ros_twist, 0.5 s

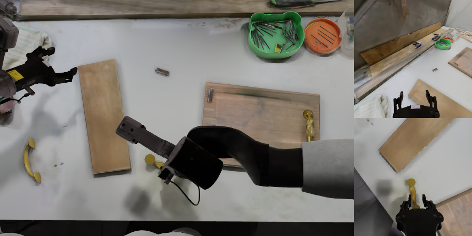R 227 117 55, 6 26 -96, 97 -23 -1, 33. L 360 427 147, 74 -31 -59, -40 -92 -2, 71. Camera 141 43 866, 24 11 -97, 32 -95 -3

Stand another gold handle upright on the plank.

right_twist: {linear: {x: -0.017, y: 0.005, z: -0.011}, angular: {x: -0.03, y: -0.01, z: 0.22}}
right_gripper: {position: 0.034}
left_twist: {linear: {x: 0.000, y: 0.000, z: 0.000}, angular: {x: 0.00, y: 0.00, z: 0.00}}
left_gripper: {position: 0.071}
